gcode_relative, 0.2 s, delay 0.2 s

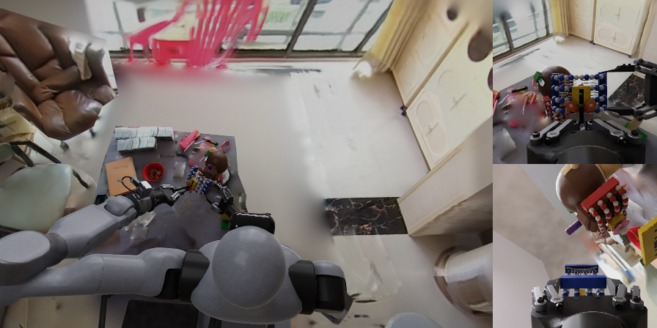R 378 182 243, 67 74 0, -44 40 -80, 71. L 358 267 263, 61 -53 -60, -66 -75 -1, 7. Camera -130 -1 1291, 52 3 -86, 8 -100 1

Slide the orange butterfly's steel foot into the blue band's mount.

T1 G91 G1 X0.0 Y0.0 Z0.0 A0.0 B0.0 C0.0 S54.7
T2 G91 G1 X1.5 Y-1.4 Z2.4 A0.0 B0.0 C0.0 S0.0
